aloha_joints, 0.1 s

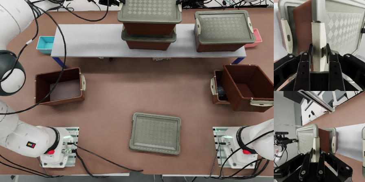R joints 31 6 -11 -102 53 122 0, 593 -159 436, 10 74 -67, -5 -67 -74, 27. L joints -20 17 0 -88 -50 116 0, 612 119 433, -1 -73 -68, -5 -68 73, 27. Camera -43 32 1036, 32 2 -95, 0 -100 -3
[-0.346, 0.299, -0.007, -1.543, -0.871, 2.017, 0.006, 0.31, 0.533, 0.104, -0.198, -1.788, 0.926, 2.124, 0.001, 0.31]

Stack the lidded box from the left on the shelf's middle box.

[-0.349, 0.288, -0.015, -1.592, -0.899, 2.056, 0.042, 0.00, 0.537, 0.100, -0.193, -1.827, 0.942, 2.158, -0.021, 0.00]
